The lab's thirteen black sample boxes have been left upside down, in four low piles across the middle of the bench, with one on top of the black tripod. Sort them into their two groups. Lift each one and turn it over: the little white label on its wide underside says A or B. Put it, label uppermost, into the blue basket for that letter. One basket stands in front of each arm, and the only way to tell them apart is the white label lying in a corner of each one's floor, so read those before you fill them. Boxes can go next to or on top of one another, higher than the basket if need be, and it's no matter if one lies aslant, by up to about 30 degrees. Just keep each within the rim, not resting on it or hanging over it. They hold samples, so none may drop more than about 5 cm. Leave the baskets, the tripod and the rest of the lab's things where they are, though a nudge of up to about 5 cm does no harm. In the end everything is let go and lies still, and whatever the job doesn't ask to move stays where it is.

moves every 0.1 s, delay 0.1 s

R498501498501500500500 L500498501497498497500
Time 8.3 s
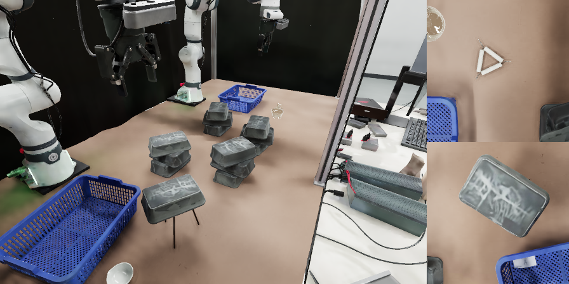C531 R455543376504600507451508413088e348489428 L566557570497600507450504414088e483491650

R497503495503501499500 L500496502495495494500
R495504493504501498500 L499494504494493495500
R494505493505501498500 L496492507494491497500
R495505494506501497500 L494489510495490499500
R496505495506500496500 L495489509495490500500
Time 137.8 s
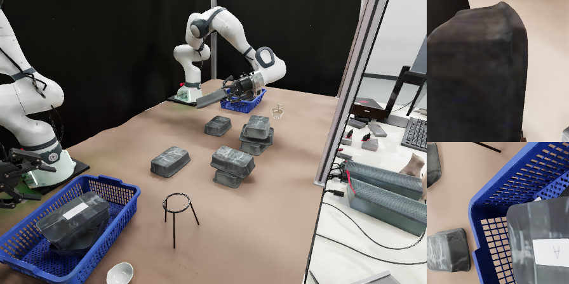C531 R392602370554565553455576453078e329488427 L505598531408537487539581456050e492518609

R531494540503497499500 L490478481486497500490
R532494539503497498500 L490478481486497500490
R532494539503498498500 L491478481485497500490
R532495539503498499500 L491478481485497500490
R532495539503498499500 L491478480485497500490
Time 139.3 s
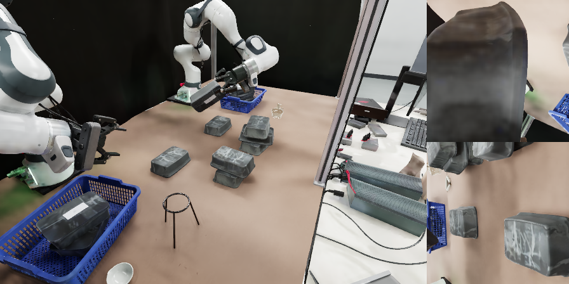C531 R429593412550548572474587459078e330487432 L497584518413539471546545424050e484507617

R531499537503497500500 L492476481486497498490
R531501536503497500500 L491476480486497498490
R532502535503497501500 L491476481486497498490
R534504534503497501500 L491476481486497498490
R536505533503497501500 L492476481486497498490
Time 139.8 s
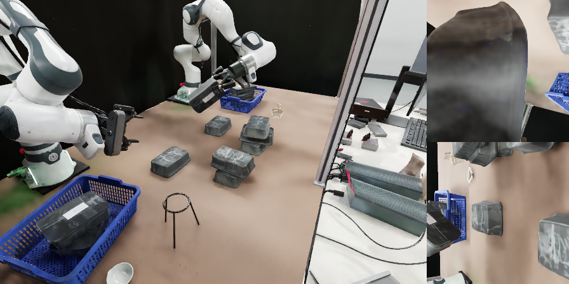C531 R439589426548543577480590462078e333487433 L494579513415540466548530417050e482504620

R537506532503496501500 L492475481486497498490
R539506532503496501500 L492475481486498498490
R540506532504496501500 L492475481486498498490
R539507530503496502500 L492476482486498498490
R531509521502497502500 L494479485489497500490
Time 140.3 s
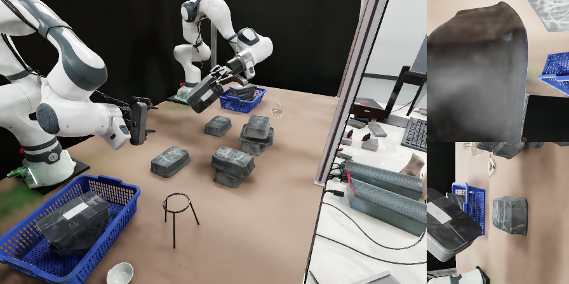C531 R450587439545537581484593466078e338488432 L492575509417541461548514413050e480502622

R528509517502498502500 L495480486491497500490
R525508514502498502500 L496481487492497500490
R524508514 L496481487492497500490
R522508514 L496481487492497501490
R520508513501499502500 L496482488493497502490
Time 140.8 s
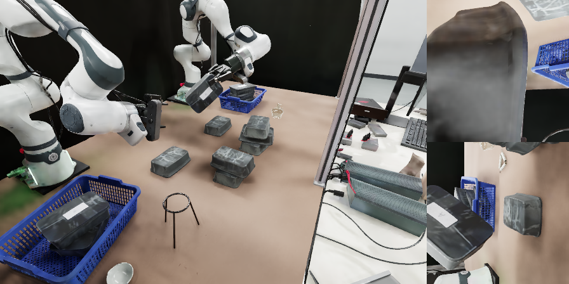C531 R456586445543535583486594468078e343488431 L491573507419541459548507413050e479501624

R518509510 L497483489494497502490
R517509508 L497484489494497502490
R516509508500499502500 L497484489494497502490
R516509508 L497484489494497502490
R516510508 L497484489495497502490
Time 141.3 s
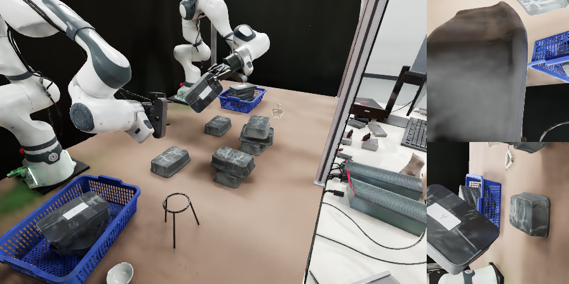C531 R458586448542534584487594469078e345488431 L490572506419541457548502412050e478500624

R515510506 L498484490496497503490
R513511504 L498485491496497503490
R511511502 L499486491496497503490
R510511501500501503500 L499486491497497503490
R510511501500501503500 L499486491497497504490
